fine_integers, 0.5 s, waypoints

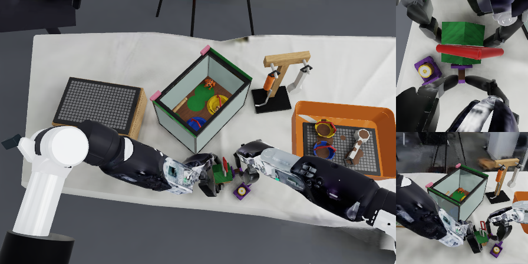R 347 -100 15, -7 17 -98, 93 37 0, 6, tips 20 8 147, 12 43 143, 0 30 93, -13 21 91, -33 33 92. L 330 -54 17, 14 -76 -63, 98 19 0, 39, tips 19 4 149, 29 65 138, 28 31 78, 40 30 74, 52 31 72. Camera 143 -19 770, 37 5 -93, 12 -99 0
34681,-10018,1498,-16763,-24629,-1548,584,2023,761,14662,1226,4277,14259,-20,2976,9267,-1324,2060,9114,-3336,3269,9232,32951,-5396,1702,15039,18234,-7194,3884,1887,382,14871,2918,6549,13777,2814,3142,7838,3977,3019,7440,5158,3146,7232

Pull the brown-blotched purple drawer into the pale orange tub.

35915,-13065,2993,-17189,-24570,-1450,0,2023,759,14663,1226,4277,14259,-20,2976,9266,-1324,2060,9114,-3336,3269,9232,32940,-5056,1473,15121,18324,-7122,2187,1887,361,14874,2919,6553,13777,2814,3142,7839,3977,3020,7440,5158,3146,7232
